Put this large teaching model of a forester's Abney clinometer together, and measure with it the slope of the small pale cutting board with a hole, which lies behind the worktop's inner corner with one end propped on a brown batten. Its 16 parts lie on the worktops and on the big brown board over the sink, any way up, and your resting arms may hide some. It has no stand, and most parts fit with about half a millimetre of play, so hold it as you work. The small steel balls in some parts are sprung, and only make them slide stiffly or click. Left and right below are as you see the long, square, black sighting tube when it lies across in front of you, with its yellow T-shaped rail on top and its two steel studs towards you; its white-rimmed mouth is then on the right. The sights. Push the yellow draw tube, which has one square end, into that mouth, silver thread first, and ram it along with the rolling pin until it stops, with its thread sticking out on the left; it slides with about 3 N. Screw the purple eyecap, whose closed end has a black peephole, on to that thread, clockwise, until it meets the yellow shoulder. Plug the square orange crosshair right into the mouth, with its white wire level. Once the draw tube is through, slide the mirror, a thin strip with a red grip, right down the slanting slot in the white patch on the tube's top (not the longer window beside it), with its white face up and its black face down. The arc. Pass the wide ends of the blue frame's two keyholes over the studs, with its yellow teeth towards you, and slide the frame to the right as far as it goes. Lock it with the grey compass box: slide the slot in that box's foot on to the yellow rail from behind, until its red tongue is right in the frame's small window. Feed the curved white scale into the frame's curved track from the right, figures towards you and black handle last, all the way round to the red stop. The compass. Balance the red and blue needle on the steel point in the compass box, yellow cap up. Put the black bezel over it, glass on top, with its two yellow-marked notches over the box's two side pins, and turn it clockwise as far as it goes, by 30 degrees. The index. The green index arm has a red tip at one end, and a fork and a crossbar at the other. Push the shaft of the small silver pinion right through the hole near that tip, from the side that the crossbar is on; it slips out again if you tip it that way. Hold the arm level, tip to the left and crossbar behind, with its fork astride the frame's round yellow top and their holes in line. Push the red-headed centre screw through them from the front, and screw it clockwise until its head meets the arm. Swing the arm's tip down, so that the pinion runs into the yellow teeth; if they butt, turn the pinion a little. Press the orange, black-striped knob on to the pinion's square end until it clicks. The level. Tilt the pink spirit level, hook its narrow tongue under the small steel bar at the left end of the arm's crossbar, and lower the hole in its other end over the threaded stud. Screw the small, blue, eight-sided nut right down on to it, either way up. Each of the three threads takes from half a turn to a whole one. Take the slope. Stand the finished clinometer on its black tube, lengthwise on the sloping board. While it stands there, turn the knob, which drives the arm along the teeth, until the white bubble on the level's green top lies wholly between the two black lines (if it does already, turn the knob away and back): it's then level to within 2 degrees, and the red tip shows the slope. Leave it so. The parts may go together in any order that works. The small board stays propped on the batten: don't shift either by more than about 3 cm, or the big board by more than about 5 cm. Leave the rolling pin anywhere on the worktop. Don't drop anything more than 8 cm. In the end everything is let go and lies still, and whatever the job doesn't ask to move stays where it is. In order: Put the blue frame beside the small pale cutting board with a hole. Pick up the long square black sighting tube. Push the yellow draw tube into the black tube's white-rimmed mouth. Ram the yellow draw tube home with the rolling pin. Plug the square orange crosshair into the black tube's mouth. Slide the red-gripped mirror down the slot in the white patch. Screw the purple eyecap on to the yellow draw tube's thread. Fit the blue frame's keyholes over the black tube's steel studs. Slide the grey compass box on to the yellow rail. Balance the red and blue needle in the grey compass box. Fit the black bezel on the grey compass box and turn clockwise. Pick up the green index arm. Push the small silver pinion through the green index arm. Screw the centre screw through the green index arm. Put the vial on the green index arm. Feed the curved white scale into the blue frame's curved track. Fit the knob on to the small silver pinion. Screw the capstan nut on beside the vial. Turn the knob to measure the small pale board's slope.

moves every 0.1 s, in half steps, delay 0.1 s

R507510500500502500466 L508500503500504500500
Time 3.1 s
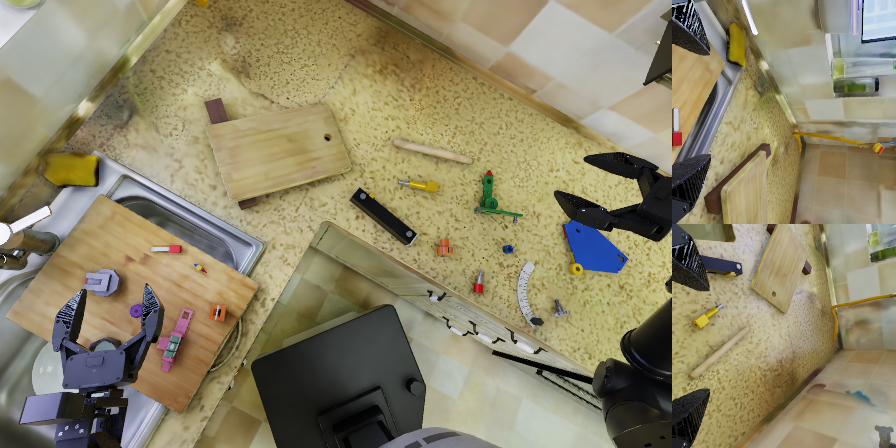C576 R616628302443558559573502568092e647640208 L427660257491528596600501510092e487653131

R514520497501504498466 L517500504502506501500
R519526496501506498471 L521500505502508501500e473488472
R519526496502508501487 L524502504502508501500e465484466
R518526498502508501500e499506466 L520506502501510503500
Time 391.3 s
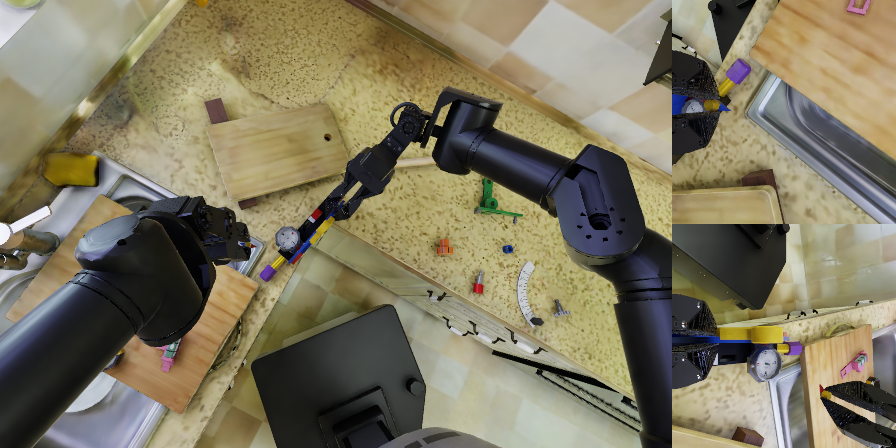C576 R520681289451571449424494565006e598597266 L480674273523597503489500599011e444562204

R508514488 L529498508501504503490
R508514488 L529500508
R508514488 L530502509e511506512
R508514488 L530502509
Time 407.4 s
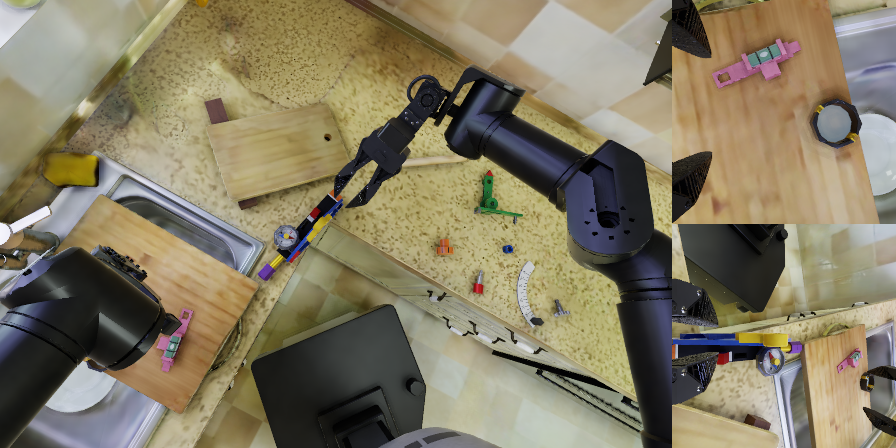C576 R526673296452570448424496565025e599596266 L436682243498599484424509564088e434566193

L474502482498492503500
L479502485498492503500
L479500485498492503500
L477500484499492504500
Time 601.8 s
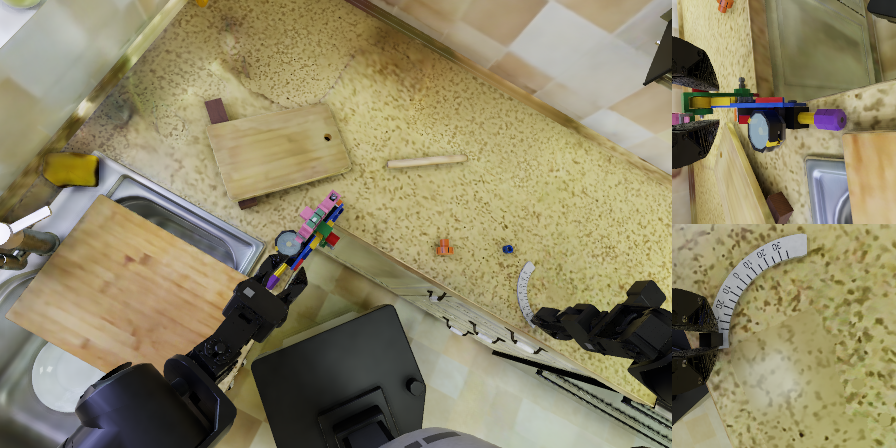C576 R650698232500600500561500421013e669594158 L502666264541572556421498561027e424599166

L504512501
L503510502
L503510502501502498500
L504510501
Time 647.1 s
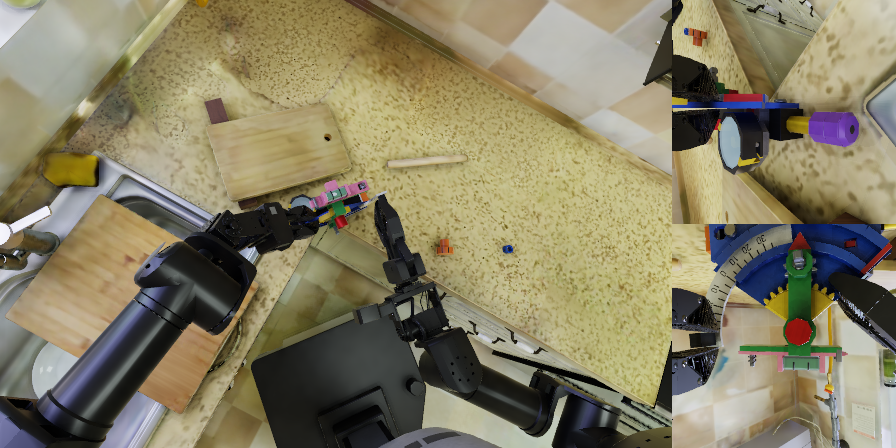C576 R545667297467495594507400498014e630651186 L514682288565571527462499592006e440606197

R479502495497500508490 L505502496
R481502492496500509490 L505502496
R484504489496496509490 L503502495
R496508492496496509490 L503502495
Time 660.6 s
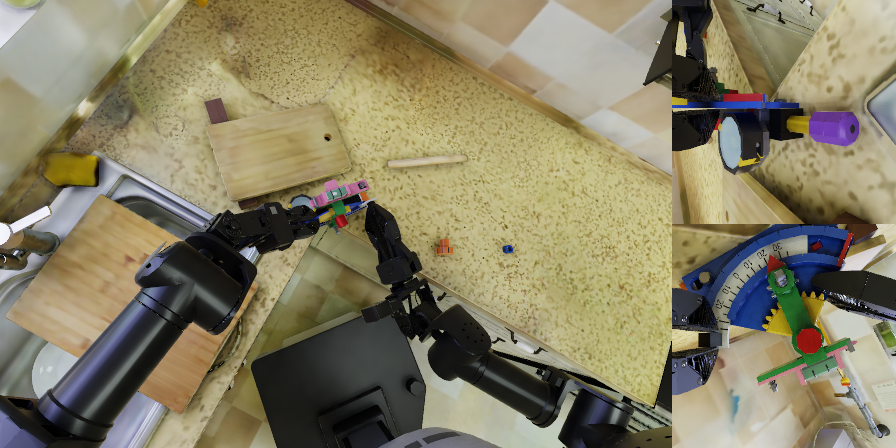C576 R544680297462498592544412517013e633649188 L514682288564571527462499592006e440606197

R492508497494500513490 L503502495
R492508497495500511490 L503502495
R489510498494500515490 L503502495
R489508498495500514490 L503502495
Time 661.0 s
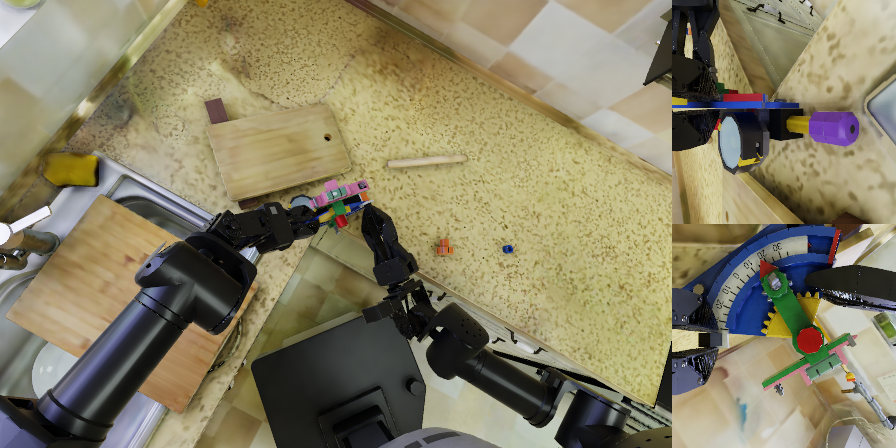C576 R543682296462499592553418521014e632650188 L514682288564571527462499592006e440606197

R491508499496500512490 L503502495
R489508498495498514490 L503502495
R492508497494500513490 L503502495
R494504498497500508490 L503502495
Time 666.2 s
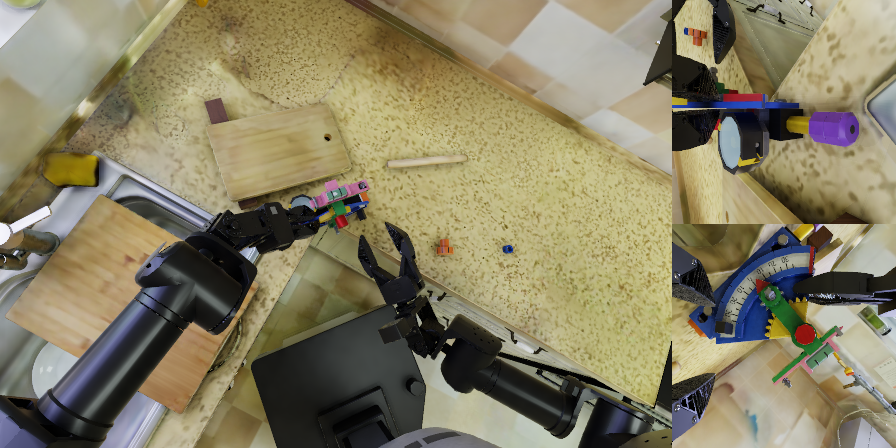C576 R545683286456501590560426530067e640645185 L514682288565571527462499592006e440606197

R515482493503492478500 L502502497
R518480495504492476500 L502502497
R518478495505492475500 L502502497
R517482497505494479500 L502502497
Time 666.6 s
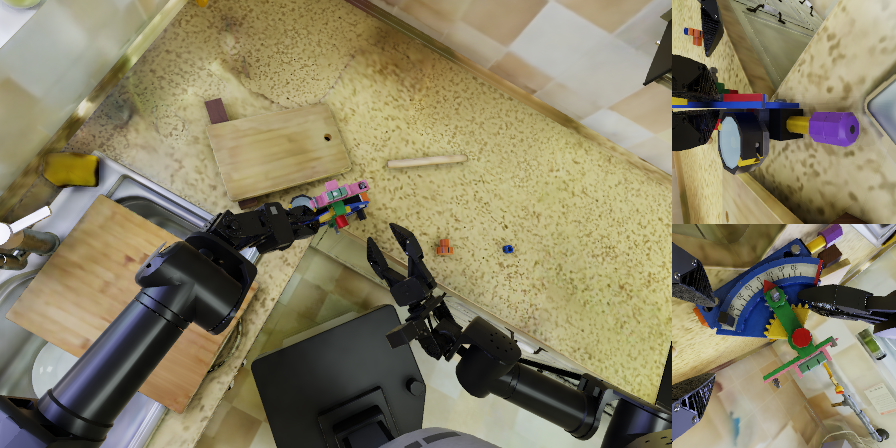C576 R548680285452506587545416531067e647641186 L514682288565571527462499592006e440606197

R513482495503492478500 L502502497
R517482493503490471500 L502502497
R516482494503494478500 L502502497
R515484493503494478500 L502502497
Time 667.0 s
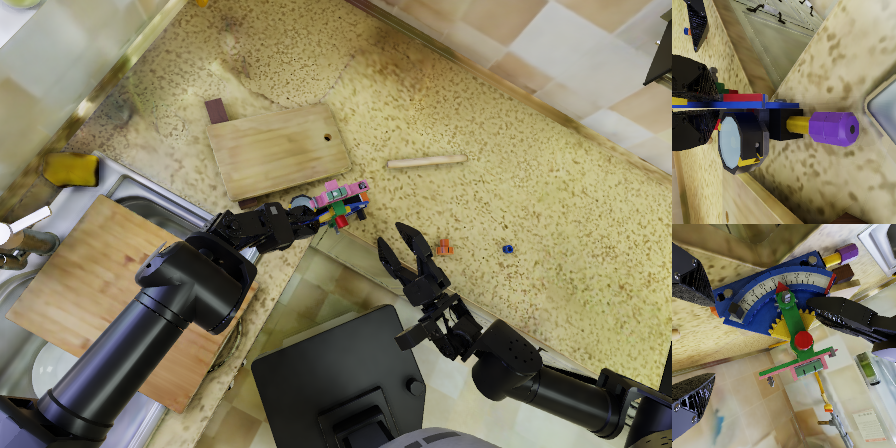C576 R551676284449513585527409530067e654636189 L514682288565571527462499592006e440606197

R518486491503490471500 L502502497
R513488492502492480500 L502502497
R514492490501494477500 L502502497
R520496489502492470500 L502502497
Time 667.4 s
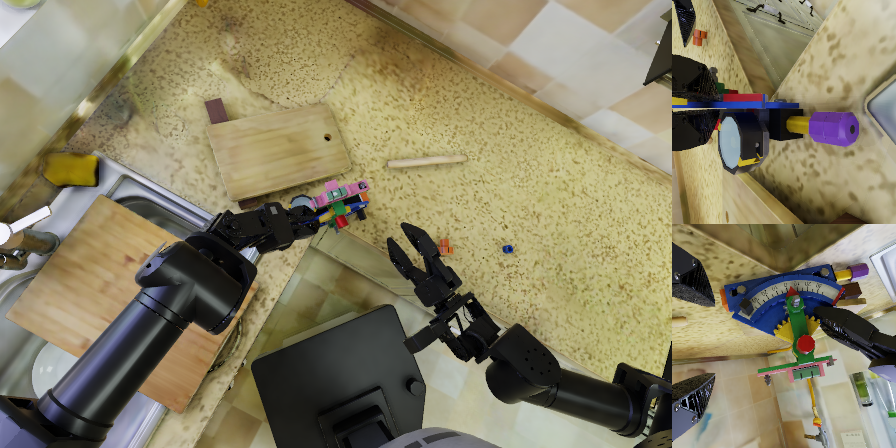C576 R555674283448521583507405529067e660630193 L514682288565571527462499592006e440606197

R521496488502490465500 L502502497
R524502487502490465500 L502502497
R522504486502490465500 L502502497
R524506487503490463500 L502502497
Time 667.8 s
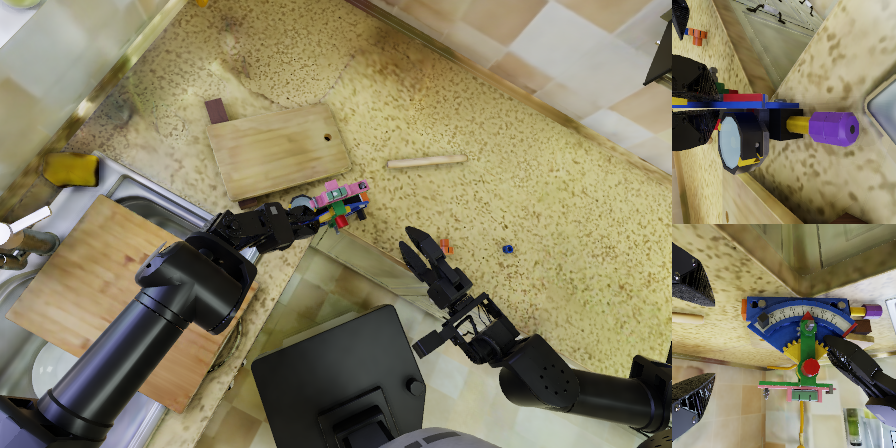C576 R559674281449532580484405528067e664624197 L514682288565571527462499592006e440606197

R522508486501490464500 L502502497
R524510487501490464500 L502502497
R524508490502492465500 L502502497
R525510488502492465500 L502502497
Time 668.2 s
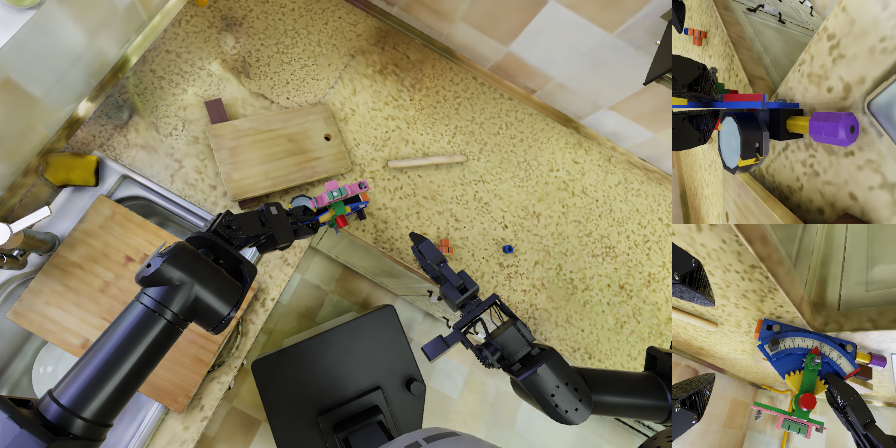C576 R564676278454544577458413525067e667619203 L514682288565571527462499592006e440606197

R515506493500494478500 L502502497
R515504493500494478500 L502502497
R521506490500492471500 L502502497
R516504491502494480500 L502502497
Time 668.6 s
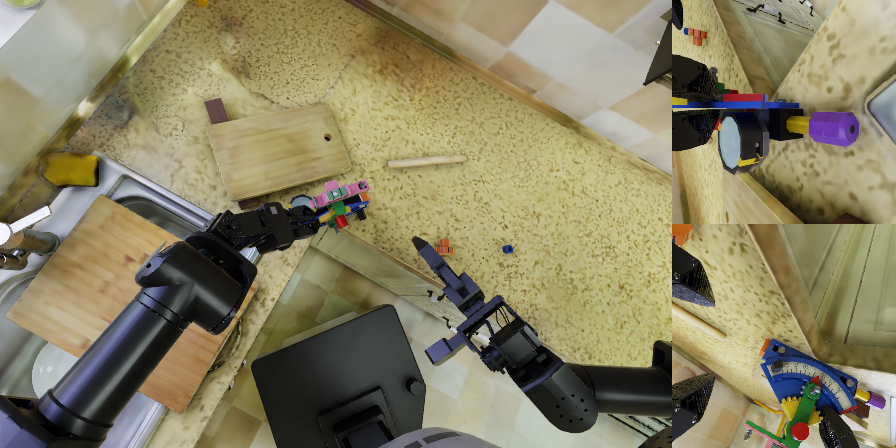C576 R568677277460552575441422522067e668616206 L514682288565571527462499592006e440606197

R516504491502494480500 L502502497
R522510489500494471500 L502502497
R517506493500494478500 L502502497
R516504491499494480500 L502502497
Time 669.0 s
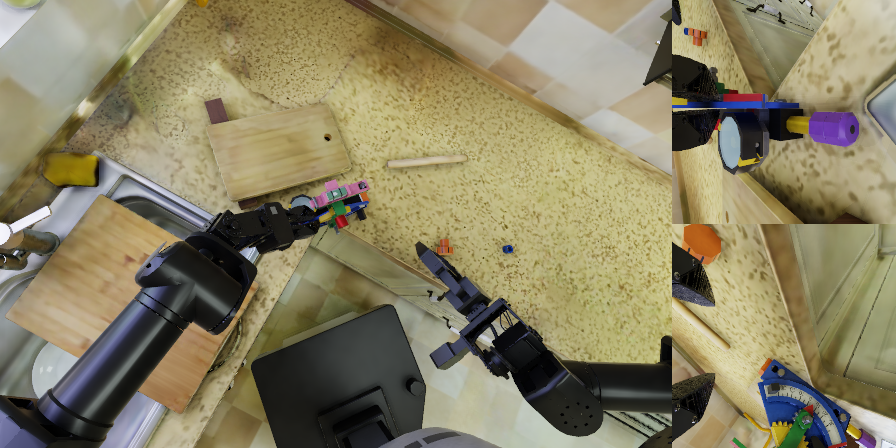C576 R572679275466558574428434519067e669613208 L514682288565571527462499592006e440606197

R522508489499492473500 L502502497
R517504493501494477500 L502502497
R519504494502494480500 L502502497
R522506489500494476500 L502502497
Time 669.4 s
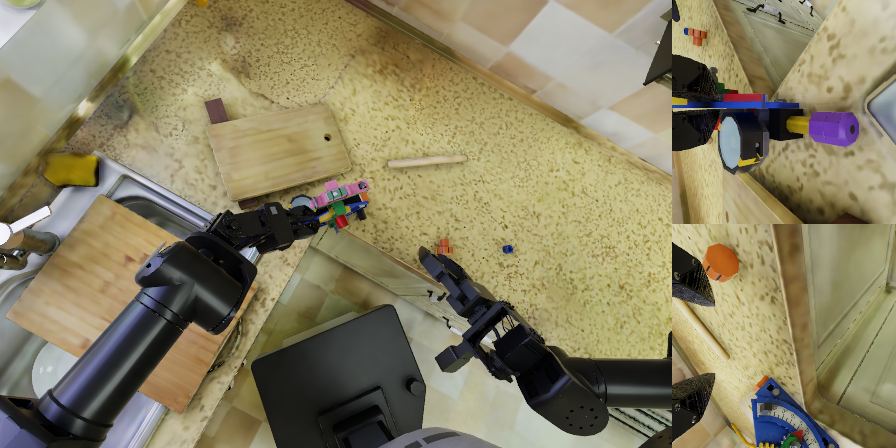C576 R576680273473563573417446516067e670610210 L514682288565571527462499592006e440606197

R521506490500494476500 L502502497
R520504492501494477500 L502502497
R523506491501494477500 L502502497
R521506490500494478500 L502502497
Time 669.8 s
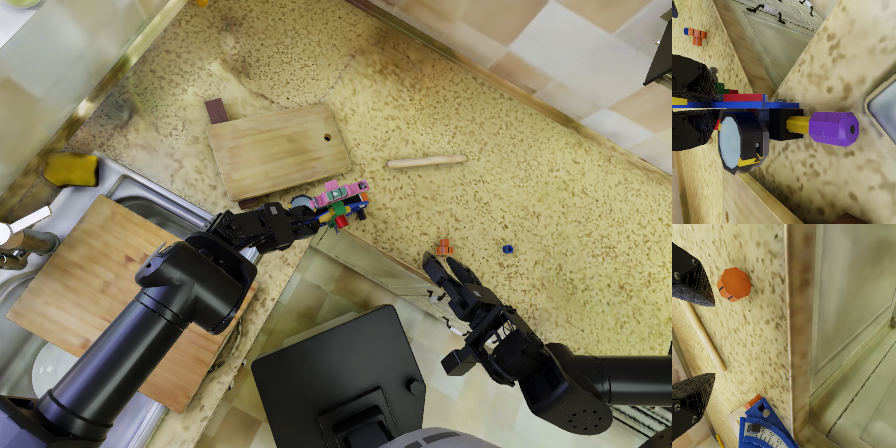C576 R581682271482567572408462512067e670609212 L514682288565571527462499592006e440606197

R520506492499494480500 L502502497
R520506492501494481500 L502502497
R517506493500494483500 L502502497
R515508493499496484500 L502502497
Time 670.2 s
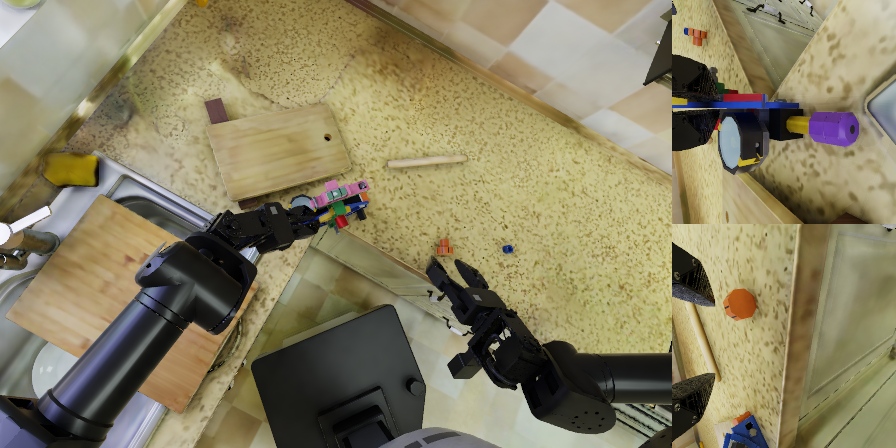C576 R585683269488569572403475508067e670607213 L514682288565571527462499592006e440606197

R512504496501498488500 L502502497
R509504497501498491500 L502502497
R509508494500496490500 L502502497
R511508495500496490500 L502502497
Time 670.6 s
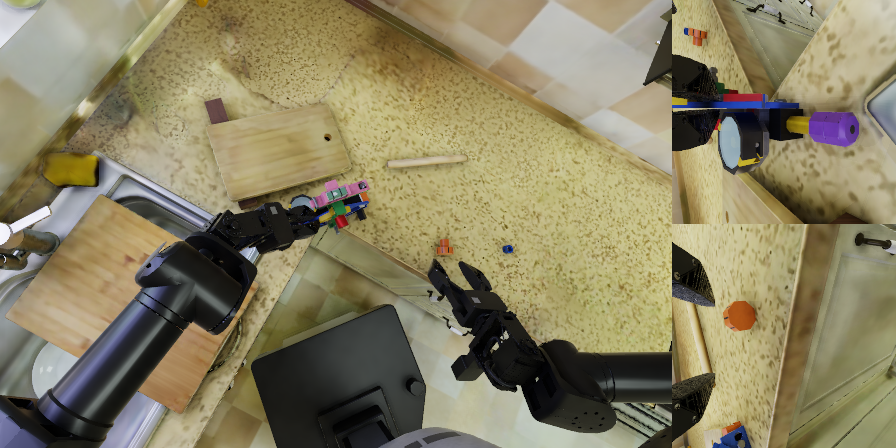C576 R588684268493570571402483506067e670607214 L514682288565571527462499592006e440606197

R509506497500498493500 L502502497
R511506498500498493500 L502502497
R509506497500498493500 L502502497
R509504497500498493500 L502502497
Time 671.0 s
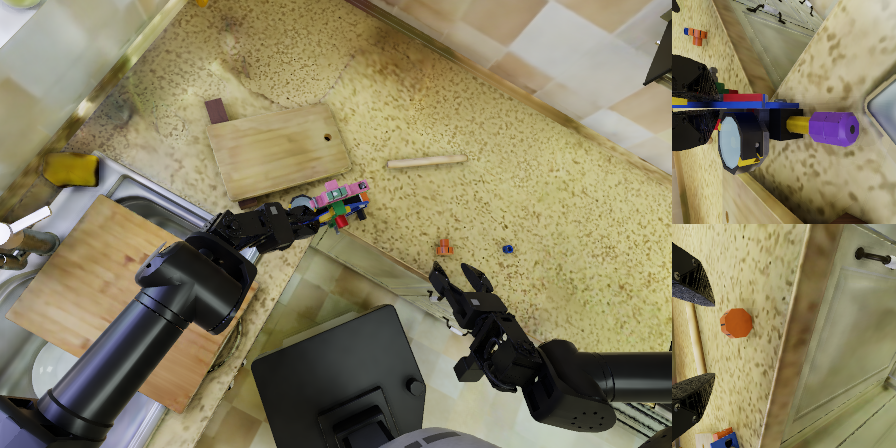C576 R589686267495570571401489505067e670607214 L514682288565571527462499592006e440606197

R507504497500498493500 L502502497
R507504497499498494500 L502502497
R506504499499500494500 L502502497
R507504497 L502502497
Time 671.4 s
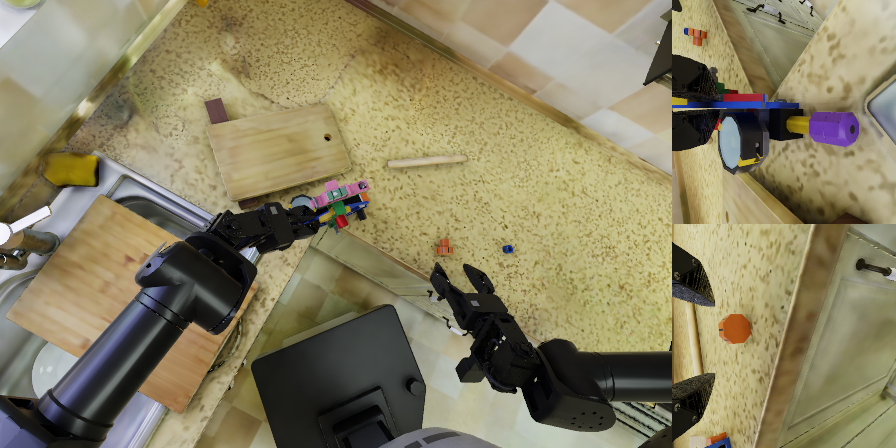C576 R591686267498570571400493503067e670607214 L514682288565571527462499592006e440606197

R506504499501498496500 L502502497
R507504497500498493500 L502502497
R508506496500498493500 L502502497
R506504499501498496500 L502502497
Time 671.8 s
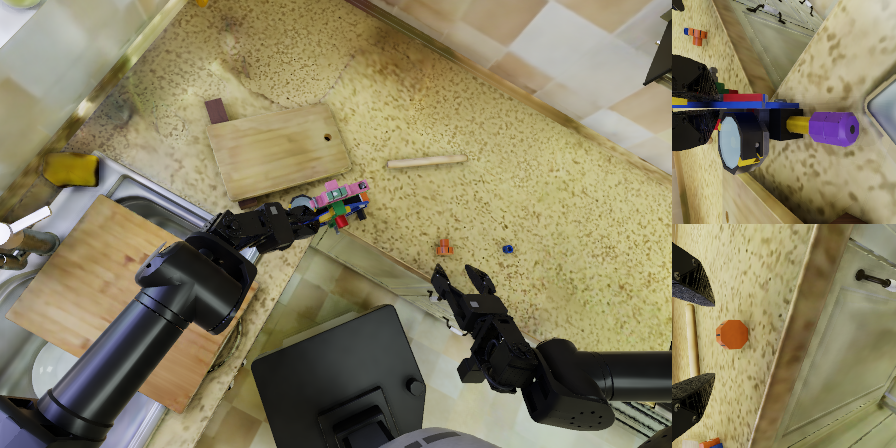C576 R592687266500570571400497503067e670607214 L514682288565571527462499592006e440606197

R507504497499498494500 L502502497
R507504497 L502502497
R504502498 L502502497
L502502497
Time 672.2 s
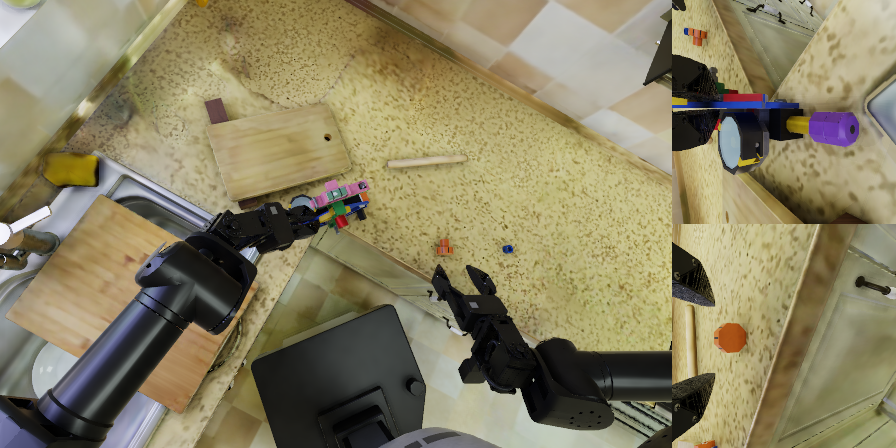C576 R593688266501571571400500502067e670607214 L514682288565571527462499592006e440606197

L502502497
L502502497
L502502497
L502502497
L502502497
L502502497
L502502497
L502502497
L502502497
L502502497
L502502497
R500508510500500500493 L502502497
R500514517500500500493 L502502497
R501516520501500498494 L502502497
R499512519 L502502497
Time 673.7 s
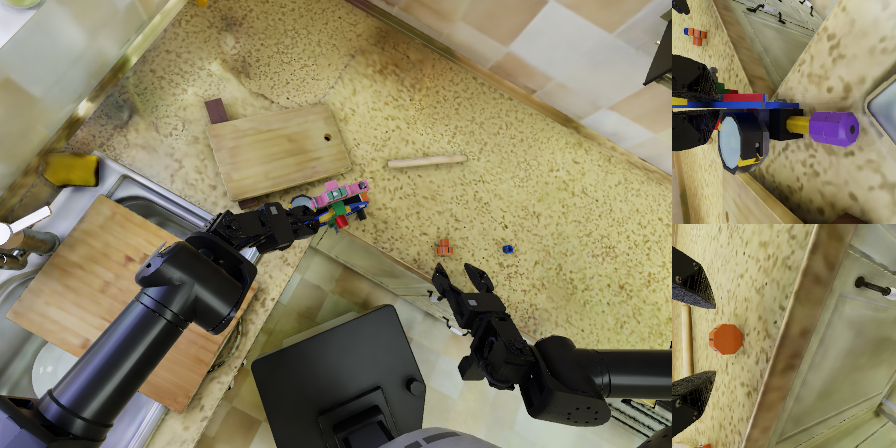C576 R593690267501571571400500501061e670608214 L514682288565571527462499592006e440606197

R499512516 L502502497
R499510516 L502502497
R500510514 L502502497
R500508514 L502502497
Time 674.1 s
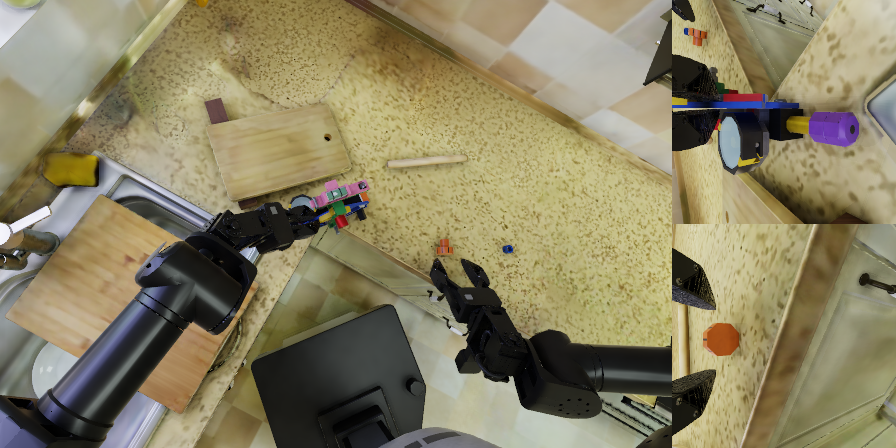C576 R593692270501571571400500501060e669610214 L514682288565571527462499592006e440606197

R500508514 L502502497
R499508512 L502502497
R499506512 L502502497
R499506509 L502502497
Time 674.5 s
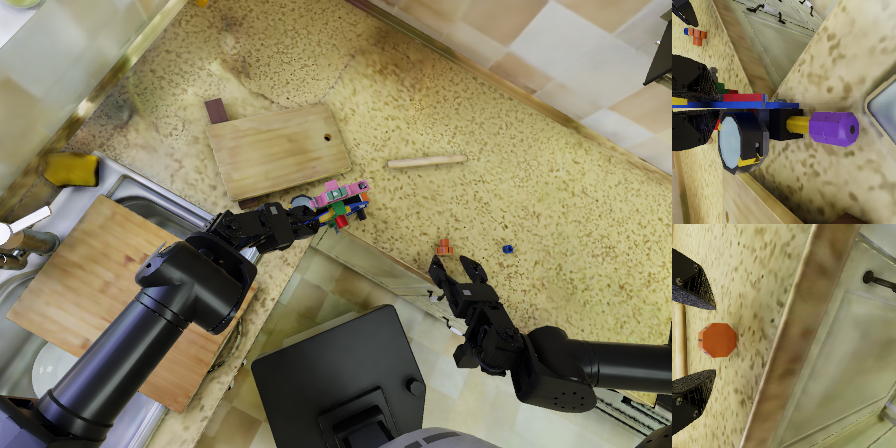C576 R594694272501571571400500501060e669611213 L514682288565571527462499592006e440606197

R499502509 L502502497
R500502507 L502502497
R499504509 L502502497
R499504509 L502502497
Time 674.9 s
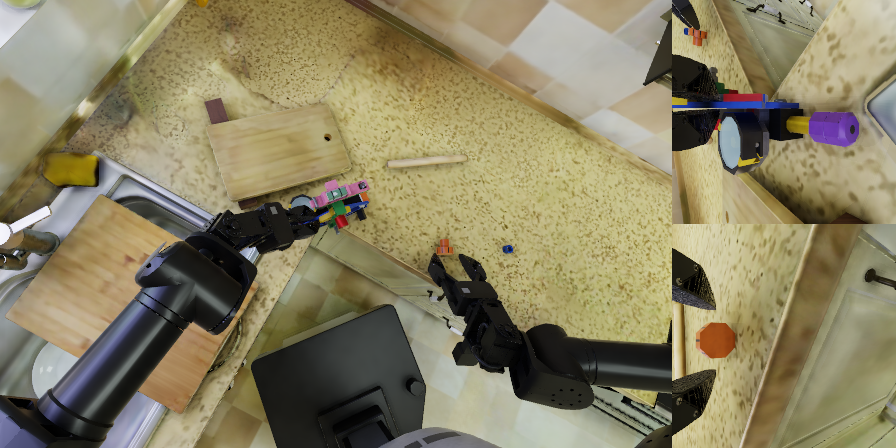C576 R594695273501571571400500501060e668611214 L514682288565571527462499592006e440606197

R499504509 L502502497
R499504509 L502502497
R500504507 L502502497
R497504508 L502502497
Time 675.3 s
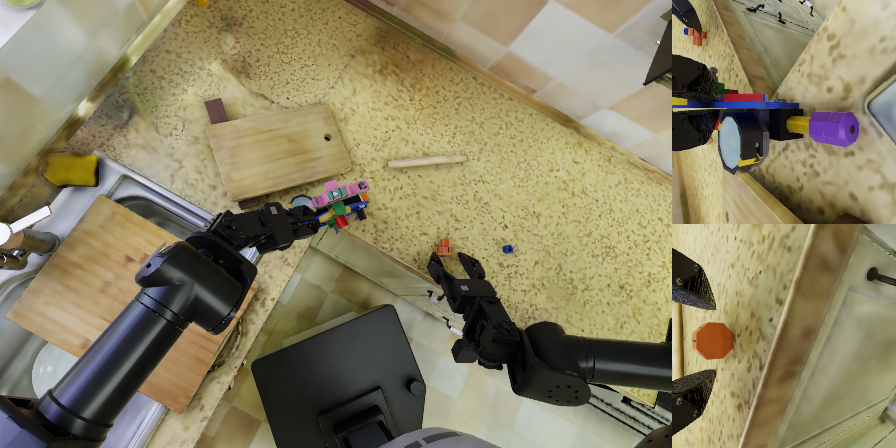C576 R594696274501571571400500501060e668612213 L514682288565571527462499592006e440606197

R497504508 L502502497
R499504509 L502502497
R500504507 L502502497
R500504507 L502502497
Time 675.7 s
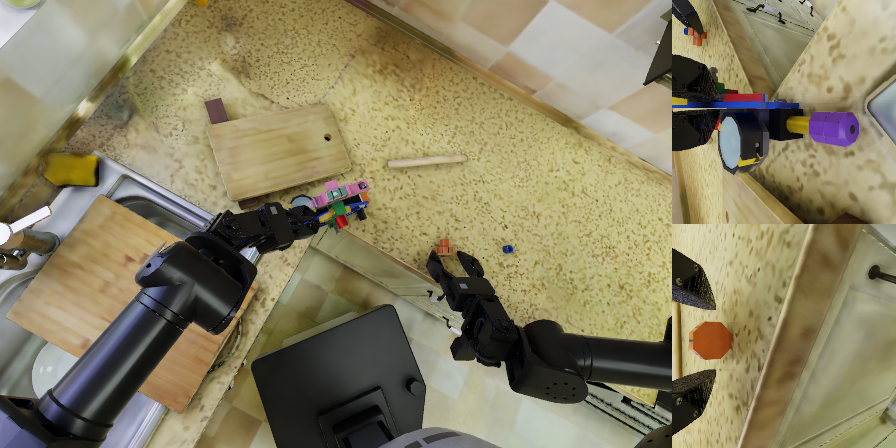C576 R594697275501570571400500501060e668613213 L514682288565571527462499592006e440606197

R498502506500500500460 L502502497
R498500503500500500460 L502502497
R498498503500500500460 L502502497
R498498503500500500463 L502502497
